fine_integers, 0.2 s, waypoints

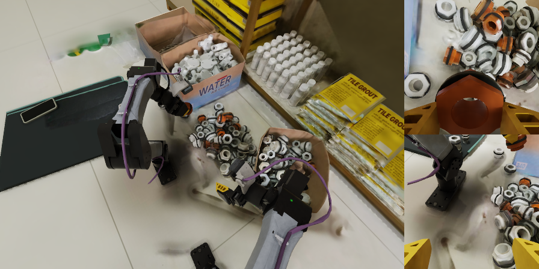R 172 8 226, -31 84 -45, 94 35 1, 66. L 175 340 175, 60 -18 -78, 4 -97 25, 42. Camera 33 -87 784, 22 41 -89, 89 -46 1
17198,772,22572,-12062,-17559,-7513,6565,17473,34020,17455,27621,1688,9122,4183

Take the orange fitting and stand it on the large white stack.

16150,72,22470,-12236,-17390,-7342,6652,14544,35860,17097,28512,2011,8078,3663
